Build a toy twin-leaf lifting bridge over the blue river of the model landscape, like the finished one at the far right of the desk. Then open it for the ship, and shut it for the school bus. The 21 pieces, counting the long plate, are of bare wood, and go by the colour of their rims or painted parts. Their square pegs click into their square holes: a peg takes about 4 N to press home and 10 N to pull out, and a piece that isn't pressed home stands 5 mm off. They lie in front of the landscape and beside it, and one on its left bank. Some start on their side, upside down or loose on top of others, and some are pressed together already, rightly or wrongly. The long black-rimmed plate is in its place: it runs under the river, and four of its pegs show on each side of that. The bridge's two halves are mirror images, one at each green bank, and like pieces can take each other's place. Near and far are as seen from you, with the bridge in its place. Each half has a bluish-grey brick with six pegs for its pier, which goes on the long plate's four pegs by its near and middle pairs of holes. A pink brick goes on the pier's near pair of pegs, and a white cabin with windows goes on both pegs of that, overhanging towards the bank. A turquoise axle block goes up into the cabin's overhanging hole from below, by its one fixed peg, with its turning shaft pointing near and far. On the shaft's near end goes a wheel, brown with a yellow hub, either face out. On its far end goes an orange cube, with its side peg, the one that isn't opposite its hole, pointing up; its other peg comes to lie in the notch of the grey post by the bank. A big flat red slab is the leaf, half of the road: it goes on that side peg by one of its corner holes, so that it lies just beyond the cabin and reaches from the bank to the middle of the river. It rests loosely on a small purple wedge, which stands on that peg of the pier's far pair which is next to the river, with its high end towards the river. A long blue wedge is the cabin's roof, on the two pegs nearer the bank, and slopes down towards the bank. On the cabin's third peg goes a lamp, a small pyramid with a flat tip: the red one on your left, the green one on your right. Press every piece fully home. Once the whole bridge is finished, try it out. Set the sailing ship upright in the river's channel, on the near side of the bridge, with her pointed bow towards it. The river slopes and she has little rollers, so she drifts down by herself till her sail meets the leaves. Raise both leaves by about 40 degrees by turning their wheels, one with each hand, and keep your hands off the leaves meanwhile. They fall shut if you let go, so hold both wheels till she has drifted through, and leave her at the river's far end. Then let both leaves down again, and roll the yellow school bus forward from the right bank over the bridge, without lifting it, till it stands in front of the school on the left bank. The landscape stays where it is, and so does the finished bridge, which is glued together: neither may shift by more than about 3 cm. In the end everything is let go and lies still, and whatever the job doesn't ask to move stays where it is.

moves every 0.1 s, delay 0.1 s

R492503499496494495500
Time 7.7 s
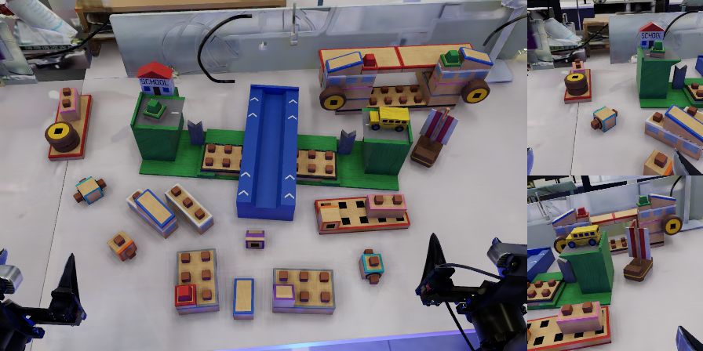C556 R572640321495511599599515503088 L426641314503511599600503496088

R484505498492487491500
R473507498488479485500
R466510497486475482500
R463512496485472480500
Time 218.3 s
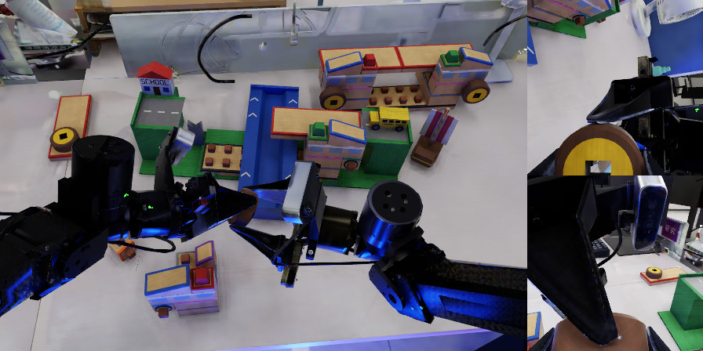C556 R493628325403501524524492597051 L496628326587538533545413480051

R500501500499500500460
R500501500500500500460
hold
hold
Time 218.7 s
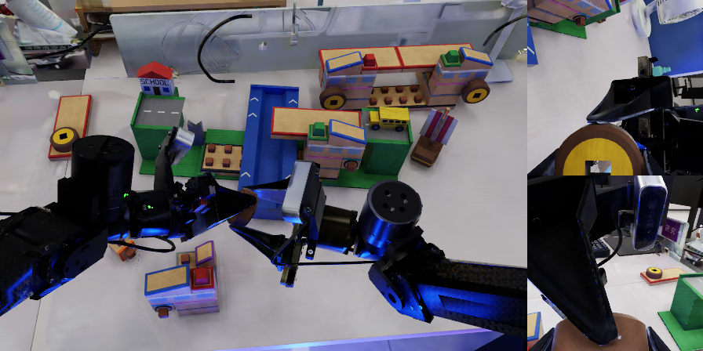C556 R493628325403501524523492597051 L496628326587538533545413480051

hold
hold
L500500500500500500520
L500500500500500500520
L500500500500500500516
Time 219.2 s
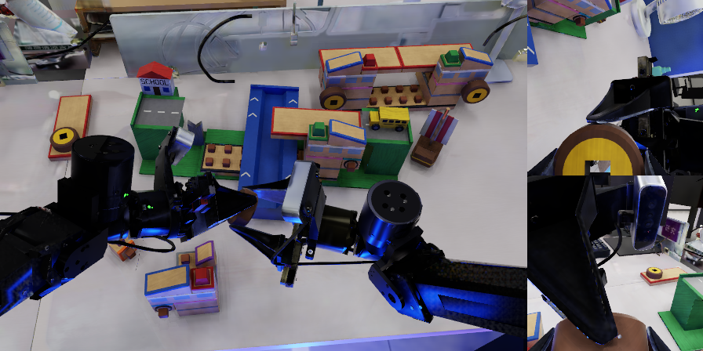C556 R493628325403501524524492597051 L496628326587538533545413480060

hold
hold
hold
R508504503499503499490 L486496497
R517509507498505499490 L473491493
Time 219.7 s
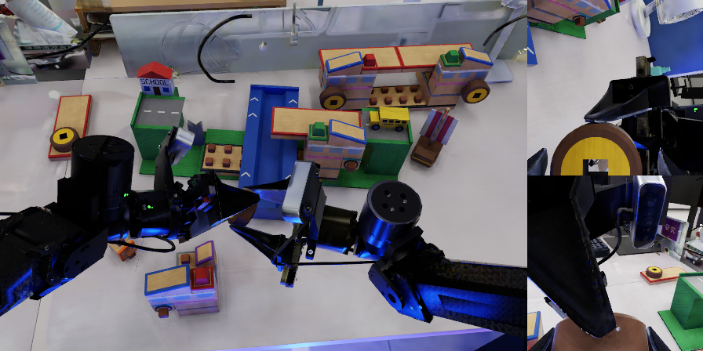C556 R494629325403501524524493597051 L496628326587537533545413480070

R525514514495514497490 L463497500500499505500
R529517518493523496490 L459506507499498510500
R533521521490530496490 L456515519499497515500
R536524523488533495490 L457519526500497517500
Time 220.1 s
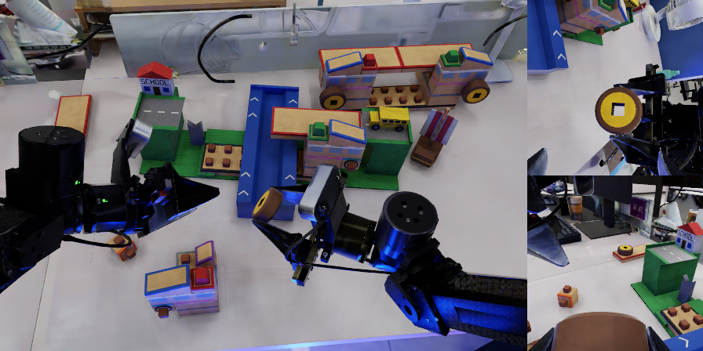C556 R503635331411508544544498590051 L481626328583543536552417481070

R537525524487534495490 L457525529500497518500
R538525523487535495490 L456526530500497519500
R539527523487535495490 L455525532501496520500
R539526522488535494490 L455524532501496520500
